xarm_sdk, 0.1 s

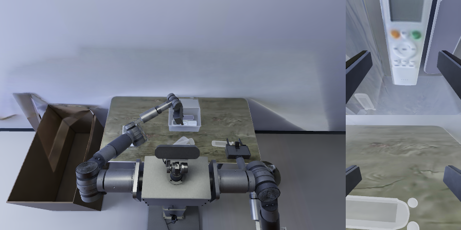R 373 -428 84, 93 -2 -36, -1 -100 1, 80. L 539 -60 85, -2 -29 -96, 100 -3 -1, 61. Camera -195 18 1370, 52 0 -86, 0 -100 1
right.set_servo_cartesian([372.9, -427.8, 83.9, 179.1, -69.0, 0.1])
right.set_gripper_position(850)
left.set_servo_cartesian([538.9, -60.2, 85.1, -179.5, 17.0, 88.4])
left.set_gripper_position(651)

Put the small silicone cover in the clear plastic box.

right.set_servo_cartesian([373.8, -427.9, 86.5, 179.3, -69.1, -0.1])
left.set_servo_cartesian([541.0, -58.9, 134.9, -180.0, 17.2, 88.3])
left.set_gripper_position(652)
